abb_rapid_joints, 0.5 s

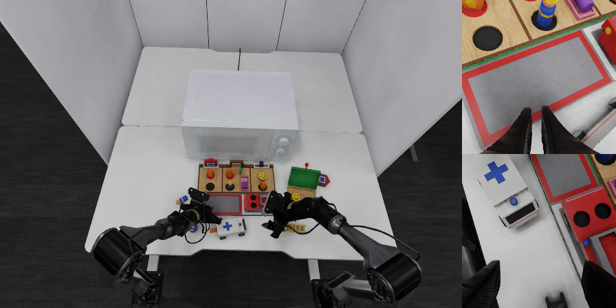R joints 29 79 -44 28 39 -59, 227 -103 136, 15 46 -88, 94 -35 -2, 67. L joints -37 91 -28 -1 -6 -13, 272 115 74, 51 -36 -78, -40 -90 15, 7. Camera -93 47 1073, 52 -1 -85, 2 -100 2
T_ROB_R: MoveAbsJ [28.7,79.0,-43.8,28.0,39.0,-59.2], vmax, fine, tool0;
T_ROB_R: g_MoveTo 66.9;
T_ROB_L: MoveAbsJ [-37.2,91.2,-28.0,-0.9,-6.3,-12.9], vmax, fine, tool0;
T_ROB_L: g_MoveTo 7.3;

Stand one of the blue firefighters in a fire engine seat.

T_ROB_R: MoveAbsJ [20.6,57.0,-37.4,3.0,44.8,-8.3], vmax, fine, tool0;
T_ROB_R: g_MoveTo 67.7;
T_ROB_L: MoveAbsJ [-22.9,112.7,-41.1,40.3,-40.1,-16.6], vmax, fine, tool0;
T_ROB_L: g_MoveTo 6.0;
